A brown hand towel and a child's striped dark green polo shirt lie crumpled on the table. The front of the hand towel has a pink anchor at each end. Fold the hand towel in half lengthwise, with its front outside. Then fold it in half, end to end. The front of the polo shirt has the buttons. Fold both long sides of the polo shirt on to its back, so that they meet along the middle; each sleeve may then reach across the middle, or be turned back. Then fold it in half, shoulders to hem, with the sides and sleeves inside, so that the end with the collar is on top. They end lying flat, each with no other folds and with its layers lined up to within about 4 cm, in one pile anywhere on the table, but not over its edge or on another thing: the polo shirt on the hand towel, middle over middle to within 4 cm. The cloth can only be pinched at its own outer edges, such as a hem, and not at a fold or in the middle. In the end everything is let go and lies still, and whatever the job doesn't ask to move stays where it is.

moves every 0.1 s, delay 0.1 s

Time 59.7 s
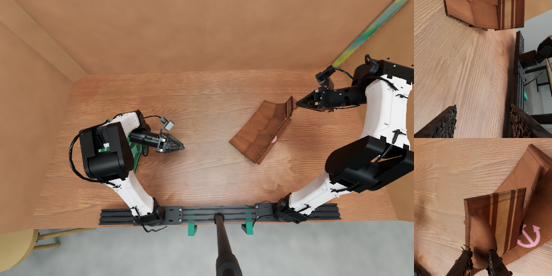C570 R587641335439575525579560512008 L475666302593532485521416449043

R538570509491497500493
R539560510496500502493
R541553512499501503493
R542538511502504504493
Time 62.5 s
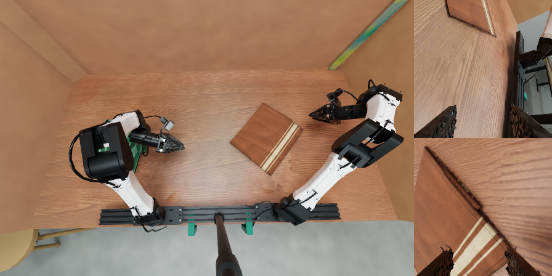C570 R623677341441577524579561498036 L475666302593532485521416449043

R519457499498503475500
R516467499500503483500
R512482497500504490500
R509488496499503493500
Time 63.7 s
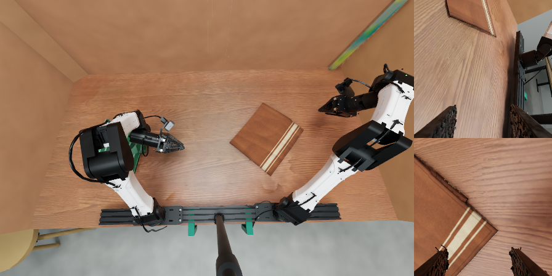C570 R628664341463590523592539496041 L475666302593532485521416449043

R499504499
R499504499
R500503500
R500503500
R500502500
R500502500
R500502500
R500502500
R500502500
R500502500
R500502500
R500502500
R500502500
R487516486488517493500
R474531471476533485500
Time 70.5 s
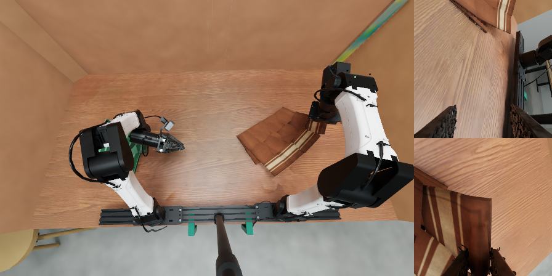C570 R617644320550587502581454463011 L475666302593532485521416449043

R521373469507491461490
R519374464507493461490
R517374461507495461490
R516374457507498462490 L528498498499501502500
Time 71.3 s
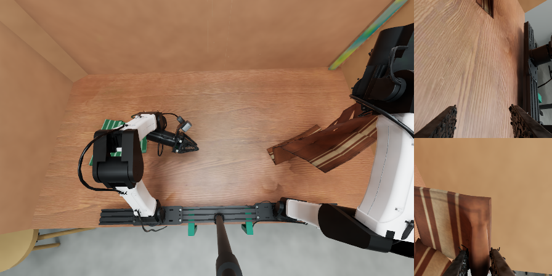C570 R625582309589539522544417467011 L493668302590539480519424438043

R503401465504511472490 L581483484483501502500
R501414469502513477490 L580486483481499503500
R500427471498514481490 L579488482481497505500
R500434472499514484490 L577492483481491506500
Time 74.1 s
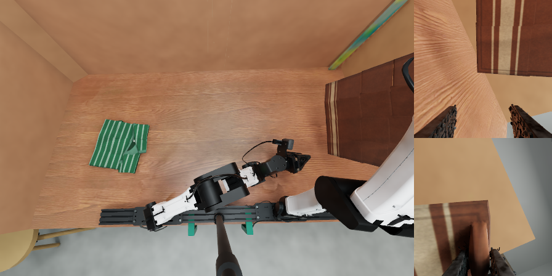C570 R626528300600495505498411454011 L603668292595509530521411459043

R501501503 L500502499
R500500503 L500502499
R500501502 L500502499
L500502499
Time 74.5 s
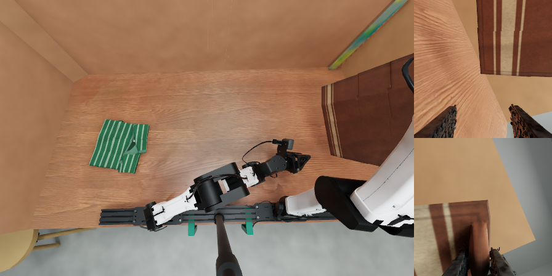C570 R626528300600495506498411455011 L603668292595509530521411459043

hold
hold
hold
hold
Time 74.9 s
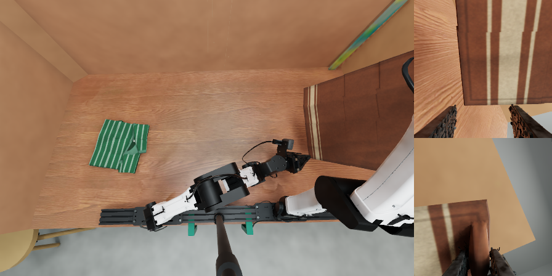C570 R626528300600495506498411455011 L603669292595509530521411459043

hold
hold
hold
hold
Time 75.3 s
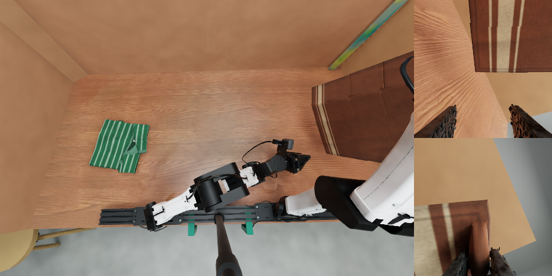C570 R626529301600495506498411455011 L603669292595509530521411459043

hold
hold
R500499498
R500499498
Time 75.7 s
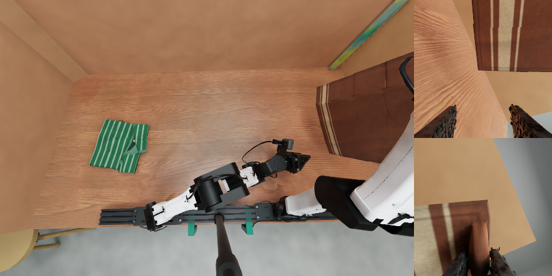C570 R626529301600495506498411455011 L603669292595509530521411459043

hold
hold
hold
hold
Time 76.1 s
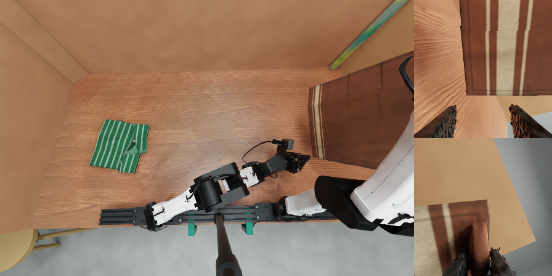C570 R626529301600495506498411455011 L603669292595509530521411459043

hold
hold
hold
hold
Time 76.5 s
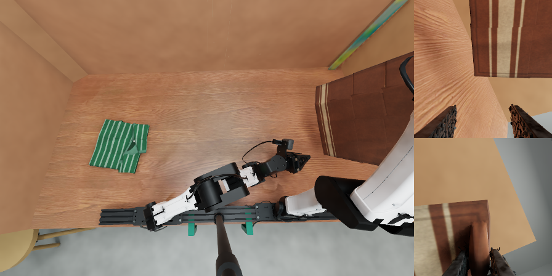C570 R626529301600495506498411455011 L603669292595509530521411459043

hold
hold
hold
hold
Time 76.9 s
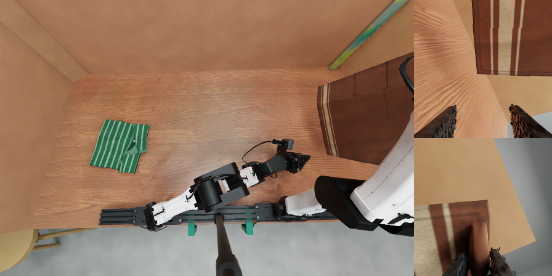C570 R626529301600495506498411455011 L603669292595509530521411459043

hold
hold
hold
hold
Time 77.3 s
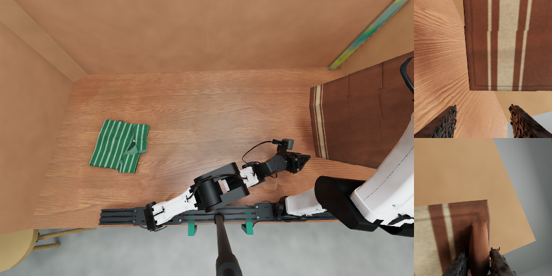C570 R626529301600495506498411455011 L603669292595509530521411459043

hold
hold
hold
hold
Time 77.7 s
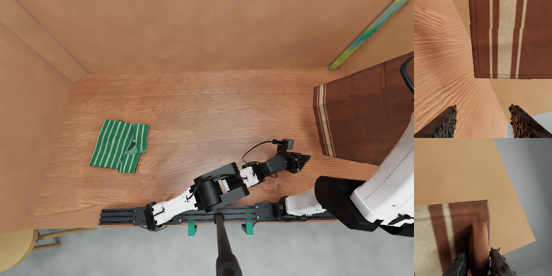C570 R626529301600495506498411455011 L603669292595509530521411459043

hold
hold
hold
hold
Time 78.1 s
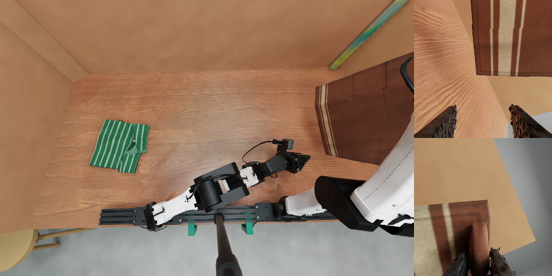C570 R626529301600495506498411455011 L603669292595509530521411459043

hold
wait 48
L517502509499500499500
L534505519497500499500
L547503527497500497500
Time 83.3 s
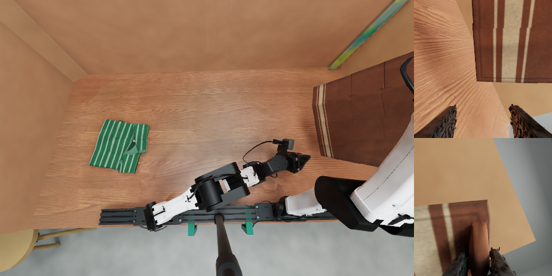C570 R626529301600495506498411455011 L605671293595512530523411460043

L550494531496500494500
L538486525497500493500
L525483519498499493500
L518483513499499494500
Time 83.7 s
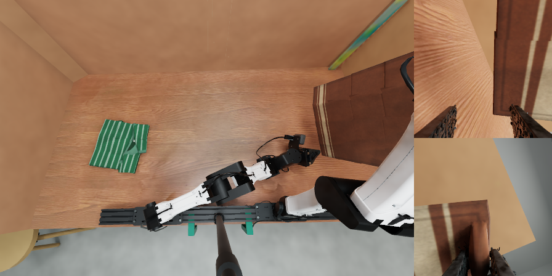C570 R626529301600495506498411455011 L620676299595513529524410463043

L517484511499500495500
L516487511499500496500
L516487510499500496500
L511487508499500496500
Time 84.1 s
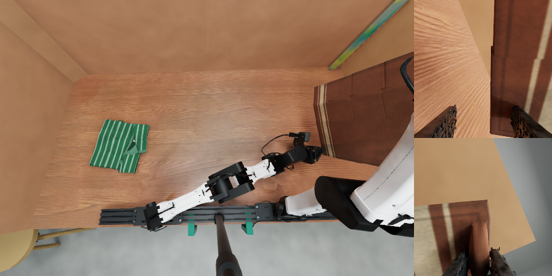C570 R626529301600495506498411455011 L625676302595513529523410463043

L506486506499500495500
L503485505499500495500
L503486504499500496500
L503486504499500496500
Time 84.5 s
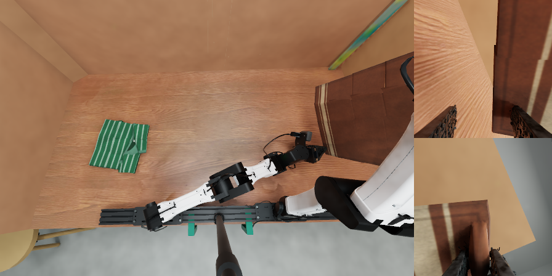C570 R626529301600495506498411455011 L627676302595512529523410463043

L503486504499500496500
L502489504499500497500
L500494503
L499499503
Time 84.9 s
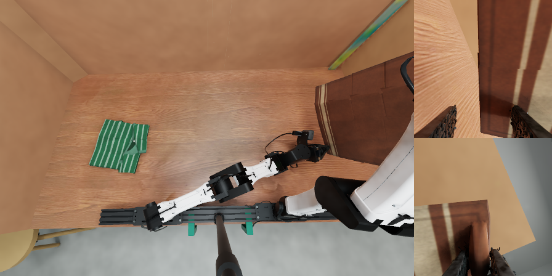C570 R626529301600495506498411455011 L628673303595509529520409463043

L499501503
L499501502
hold
hold
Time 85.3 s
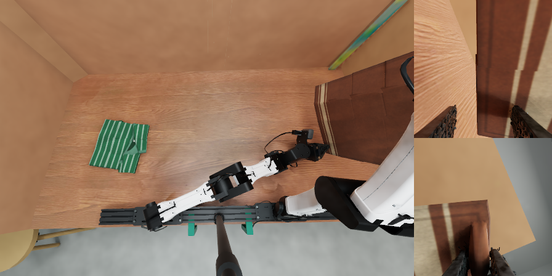C570 R626529301600495506498411455011 L628672304595509529520409464043

hold
hold
hold
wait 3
L500500500501500500489
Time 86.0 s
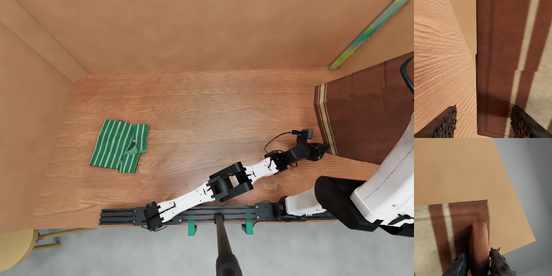C570 R626529301600495506498411455011 L628672304595509529520409464043

L500500499501500500489
L500500499501500500495
hold
hold
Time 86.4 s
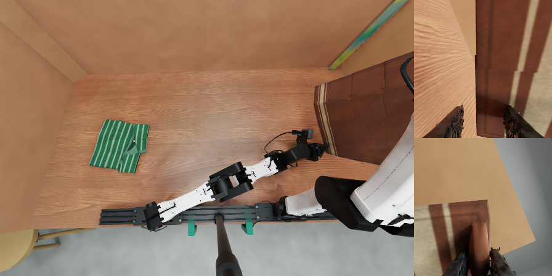C570 R626529301600495506498411455011 L628672304595509529520409464032

hold
L500500500500500500487
L500500500500500500487
L500500500500500500494
hold
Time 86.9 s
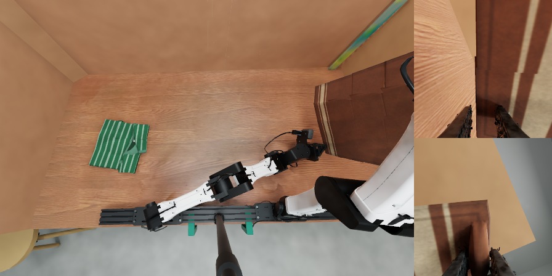C570 R626529301600495506498411455011 L628672304595509529520409464020

hold
hold
L500500500500500500490
L500500500500500500490
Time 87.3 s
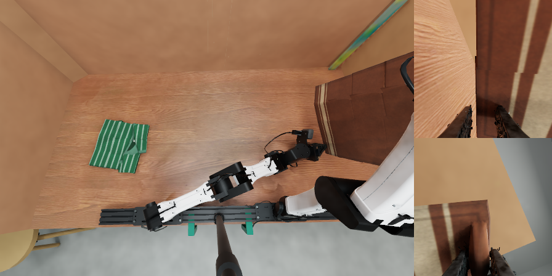C570 R626529301600495506498411455011 L628672304595509529520409464018

L500500500500500500495
hold
hold
hold
L500500500500500500489
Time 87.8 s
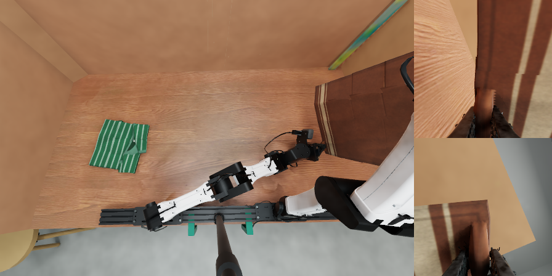C570 R626529301600495506498411455011 L628672304595509529520409464012

L500500500500500500489
L500500500500500500490
L500500500500500500490
L500500500500500500490
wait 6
R502506513 L483504498498496510490
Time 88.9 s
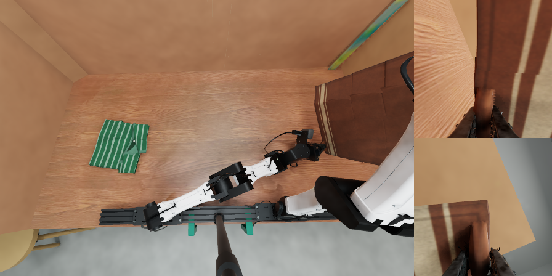C570 R626529301600495506498411455011 L628672304595509529520409464011

R504513526499499501490 L466507497495492521490
R505523538496498502490 L453501497494490526490
R506530549495497502490 L451478499496489523490
R505533550497497503490 L449481499497489521490
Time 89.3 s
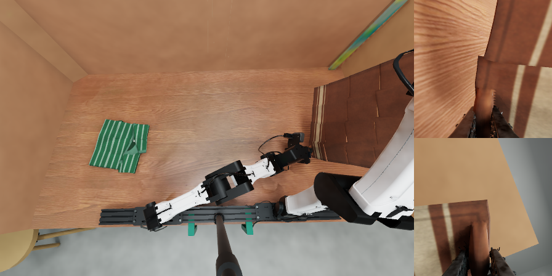C570 R627532306600496506499410457011 L616682301587536532545415473011

R505537549496497503490 L446485499496489520490
R505545552495497504490 L443486499495490518490
R504551553493497505490 L440484500494490517490
R502559553492496507490 L436484502493490516490
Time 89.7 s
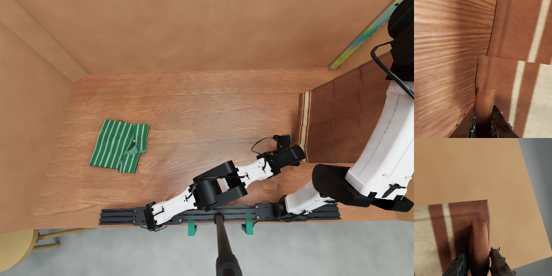C570 R628541318600499509502408461011 L598685298570562534570430483011

R501565555493496508490 L434485504493490516490
R498568551496495510490 L432486503493491515490
R496569545498494511490 L430488501492491515490
R493573541500494514490 L428490499492492516490
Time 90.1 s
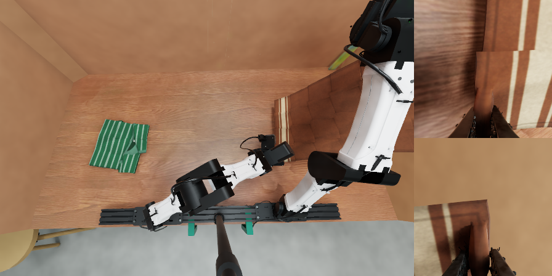C570 R629562334599510513513404477011 L575686297551581531586449494011

R491581539497494516490 L427491497492493516490
R489591541496494520490 L427492496493495515490
R488599543494494523490 L426494495493496515490
R485604539493495526490 L427495495493498514490
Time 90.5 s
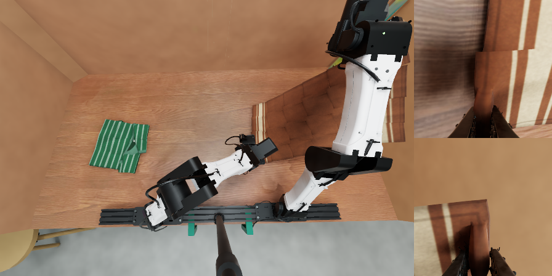C570 R626584343594528519531406483011 L550688295529593523595469506011

R482606534492495527490 L427496494493500514490
R478607526492497529490 L429496493493501513490
R476608520490498531490 L430497492493502512490
R473607513489499532490 L434497493494502510490
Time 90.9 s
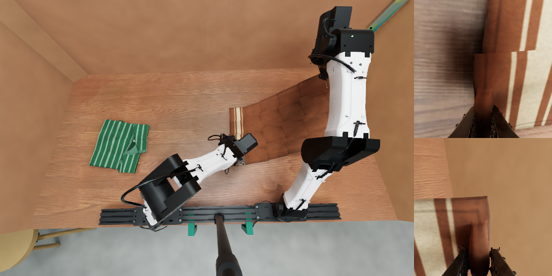C570 R621613352581554521557418492011 L526689294511598514599487510011

R471608508488500532490 L436497493494503509490
R469604502487501532490 L440497492495503507490
R469600499487502532490 L443498492495504506490
R470594496488502531490 L447497491496504505490
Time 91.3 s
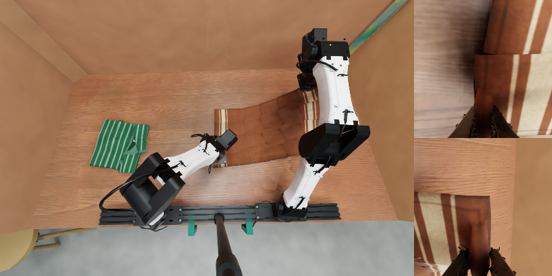C570 R612642355559579516580440501011 L505691292501600506599498510011

R471589492489503529490 L450497491496504504490
R471582488489502528490 L454497491497504503490
R471578486488502526490 L457497492497504502490
R471573485488502524490 L461497492498504501490
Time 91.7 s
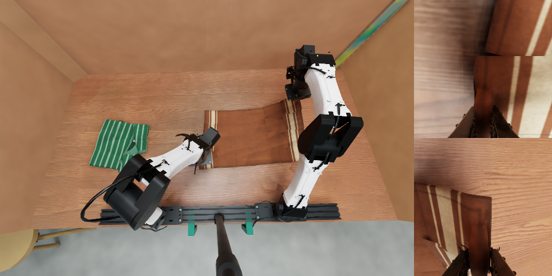C570 R603664355534594509594465504011 L490692291497600501600503508011

R472570484489502523490 L464497492498504501490
R472565482490502521490 L466497491499504500490
R473561480490502519490 L467497492499504500490
R486546482491502515490 L483496493499503499490
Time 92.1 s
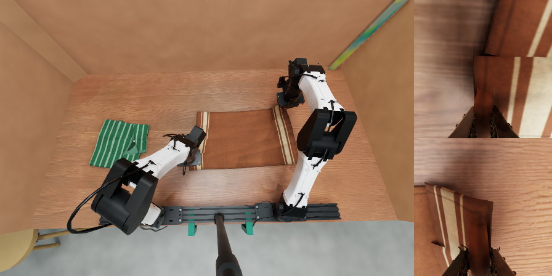C570 R595680353514599504599485505011 L479692290497600498600503506011

R497534484492502513490 L499496495500503498490
R510524487495502510490 L511496495500503497490
R517520489496501508490 L517496495500502497490
R512520489495499505490 L515496496
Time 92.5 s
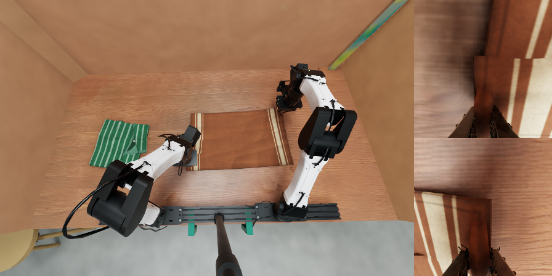C570 R595685352503600503600496502011 L477692289498600497600502504011

R504520489494498504490 L510496498
R498519490494497503490 L506496501
R498518491495498502490 L505496501
R498517491495498502490 L505496501
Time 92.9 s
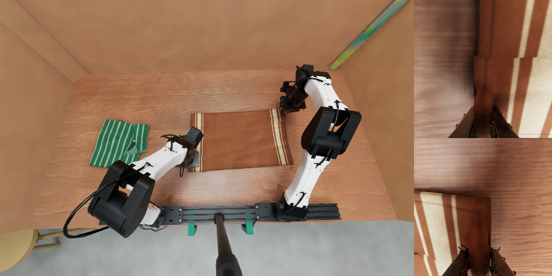C570 R597686352501600503600499502011 L479692288499600497600501502011

R499517490494498502490 L504496501
R499516491495499502490 L503496502
R499511492496499501490 L502497501
R500505494 L502497501
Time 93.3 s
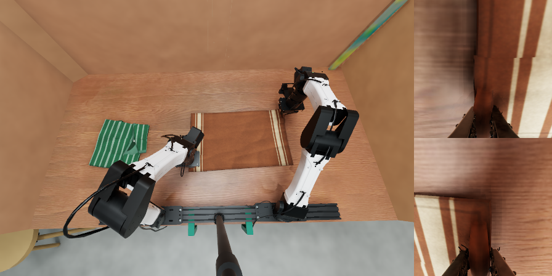C570 R597689351500600500600500504011 L480692289499600497600501503011

R501502496 L501498500
R501501498 L501498501
R501501498
hold
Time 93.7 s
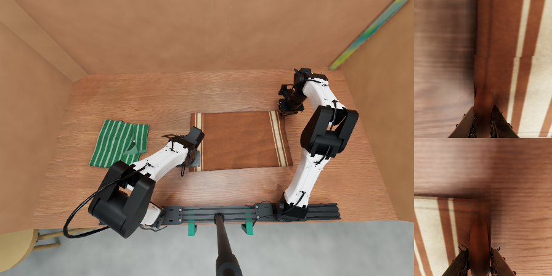C570 R597690350499600499600501504011 L480691289499600498600501503011

hold
hold
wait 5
R500500500500501500517 L500500500500500500518
R500500500500501500517 L499500500500500500518
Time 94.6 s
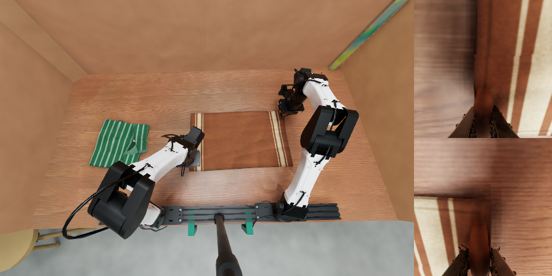C570 R597690350499600499600501504013 L480691289500600498600500503013

R500500500500501500513 L500500500500500500514
hold
hold
hold
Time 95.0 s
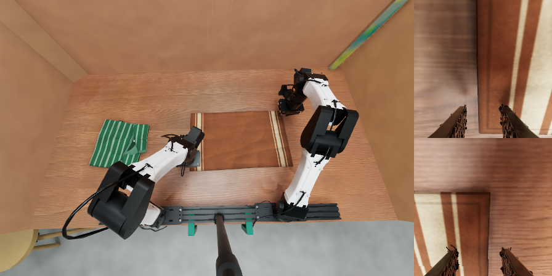C570 R597690350499600499600501504027 L480691289500600498600500503028

R500498500500500500510 L499498500500500500510
R500496500500500500510 L499496500500500500510
R499478502500506500508 L500477502501501500509
R498460503500512500500 L500460504501503500500
